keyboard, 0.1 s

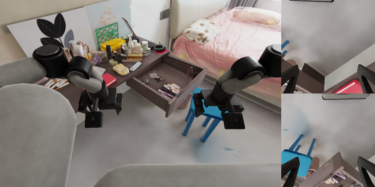R 242 404 286, 0 100 -1, -100 0 1, 89. L -129 402 293, 0 100 2, -100 0 -5, 89. Base. Camera 606, 0 72 69, 100 1 0

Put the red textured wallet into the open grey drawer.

B 4 -3 0.4
